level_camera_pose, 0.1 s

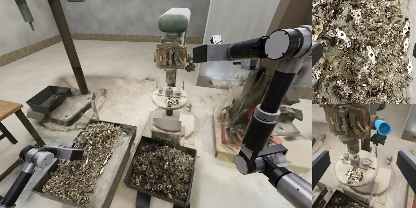R 176 189 538, -15 39 91, 99 0 16, 57. L -418 689 476, 9 82 57, 99 0 -16, 82. Base. Camera 1038, 0 60 80, 100 0 0
R544547385485539591599500516057 L396672369509582557599500484082 B500500500

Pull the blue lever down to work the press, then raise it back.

R544547385485539591599501516056 B510502495
